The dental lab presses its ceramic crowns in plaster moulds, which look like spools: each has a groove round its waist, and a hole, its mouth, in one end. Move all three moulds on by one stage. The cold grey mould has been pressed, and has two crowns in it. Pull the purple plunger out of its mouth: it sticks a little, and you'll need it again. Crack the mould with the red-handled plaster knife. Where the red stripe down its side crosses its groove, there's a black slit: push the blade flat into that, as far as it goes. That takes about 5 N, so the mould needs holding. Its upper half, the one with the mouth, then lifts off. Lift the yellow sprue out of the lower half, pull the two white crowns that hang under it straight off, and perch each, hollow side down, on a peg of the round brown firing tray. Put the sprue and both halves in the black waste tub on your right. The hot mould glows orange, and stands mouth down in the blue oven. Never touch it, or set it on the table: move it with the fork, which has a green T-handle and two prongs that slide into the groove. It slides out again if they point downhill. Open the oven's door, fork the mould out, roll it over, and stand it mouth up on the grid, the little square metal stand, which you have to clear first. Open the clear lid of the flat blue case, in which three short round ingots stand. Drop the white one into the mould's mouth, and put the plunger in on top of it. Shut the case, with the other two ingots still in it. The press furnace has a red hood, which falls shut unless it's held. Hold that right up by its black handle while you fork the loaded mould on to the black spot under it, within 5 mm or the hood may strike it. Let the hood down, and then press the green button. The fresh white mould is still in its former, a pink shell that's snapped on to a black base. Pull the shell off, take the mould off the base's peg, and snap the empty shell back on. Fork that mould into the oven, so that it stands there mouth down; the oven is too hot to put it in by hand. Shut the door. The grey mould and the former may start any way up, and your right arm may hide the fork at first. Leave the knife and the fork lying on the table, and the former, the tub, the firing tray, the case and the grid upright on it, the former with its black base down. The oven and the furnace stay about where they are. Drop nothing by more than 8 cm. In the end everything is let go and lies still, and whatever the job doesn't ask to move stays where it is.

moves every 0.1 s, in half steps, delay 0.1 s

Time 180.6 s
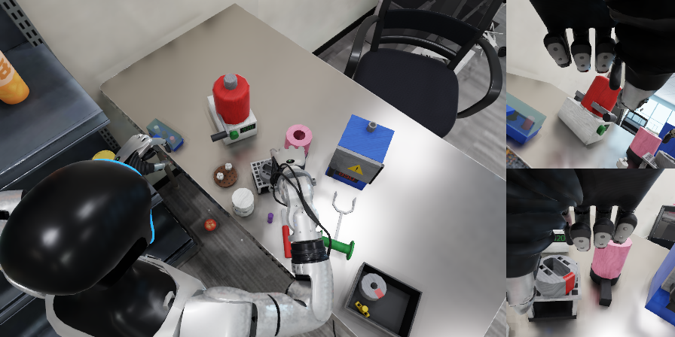C563 R515673332470595499495497400071e527653262 L453663337585551509514460591019e384636292

R487494525502494493500
R488494522503494495500
R491496519505496494500
R496502514505498496500
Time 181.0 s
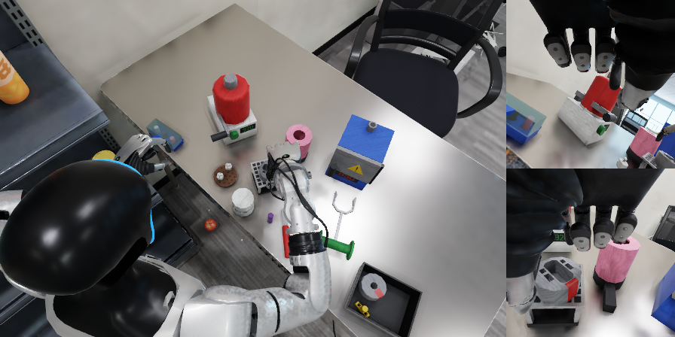C563 R514674334471596497498496400071e526652264 L453663337585551509514460591019e384636292

R495500512505498496500
R497498509
R495494510
R495492510
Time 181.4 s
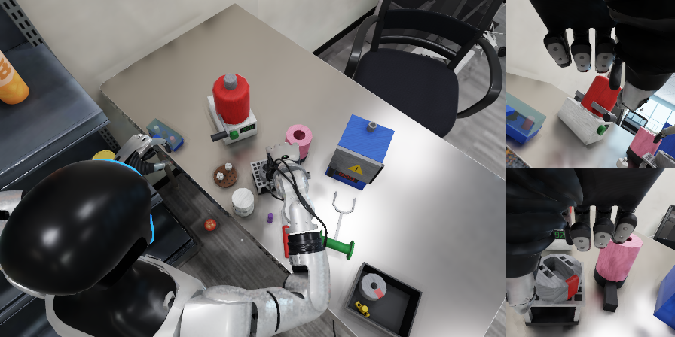C563 R514675334472596497498496400071e526653264 L453663337585551509514460591019e384636292

R497492509
R497490509505500496500
R497490509
R497490509
R496492507
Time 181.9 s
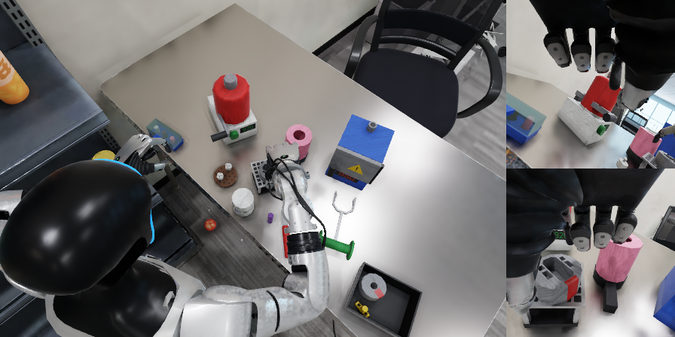C563 R514675335473596498498498400071e526653265 L453663337585551509514460591019e384636292

R497494505
hold
hold
hold
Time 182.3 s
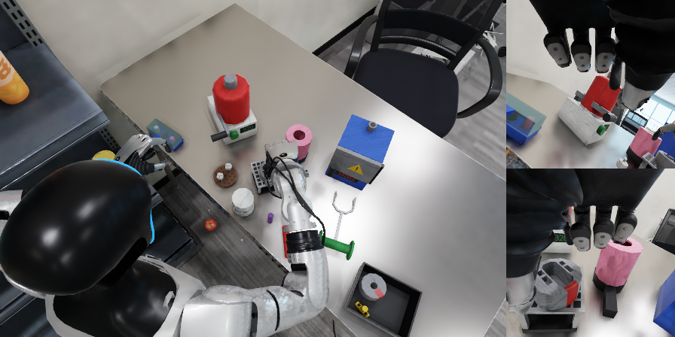C563 R513674335473596499498498400071e526653265 L453663337585551509514460591019e384636292

R500508500
R500518500
R500522500
R501520498
R503520497
R503520497
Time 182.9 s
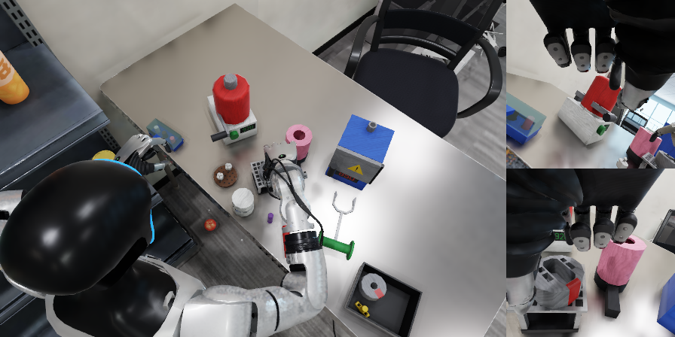C563 R513676336473596500498499400071e525653265 L453663337585551509514460591019e384636292

R503524497
R501524498
R501520498
R501514498
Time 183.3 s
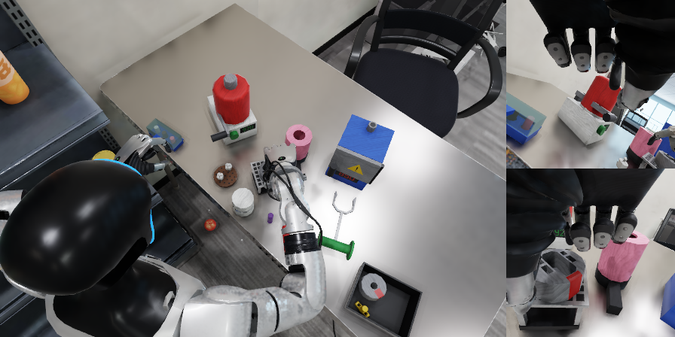C563 R513679336473596500498499400071e525654264 L453663337585551509514460591019e384636292

R503508497
R503508497
R503506497
R501504498
